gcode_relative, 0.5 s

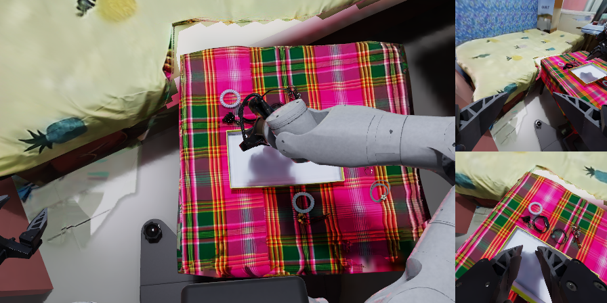R 422 -85 135, 35 19 -92, 51 -86 1, 27. L 256 403 261, 75 -33 -57, -38 -92 3, 79. Camera 86 14 1169, 27 -2 -96, -8 -100 0

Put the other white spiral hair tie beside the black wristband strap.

T1 G91 G1 X-27.2 Y-52.2 Z-29.2 A-1.8 B-1.4 C-0.5 S26.2
